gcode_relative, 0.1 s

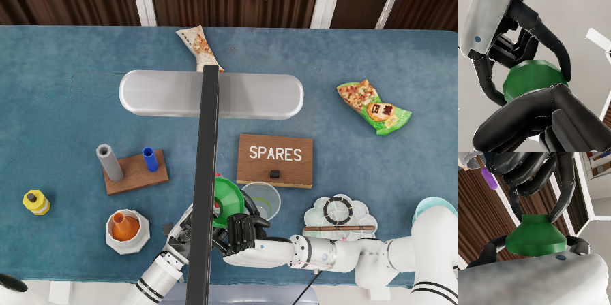R 304 -6 349, 83 56 1, -51 75 42, 85, tips -2 81 136, -11 156 146, -18 70 92, -34 75 80, -51 77 69. L 303 14 319, 14 -29 95, 87 -42 -26, 41, tips -1 94 123, 16 131 147, 20 69 88, 37 74 78, 53 77 69. Camera 7 -18 1209, 42 0 -91, 0 -100 0

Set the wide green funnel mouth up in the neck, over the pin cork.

T1 G91 G1 X0.0 Y0.0 Z0.0 A0.0 B0.0 C0.0 S70.3
T2 G91 G1 X0.0 Y0.0 Z0.0 A0.0 B0.0 C0.0 S26.1
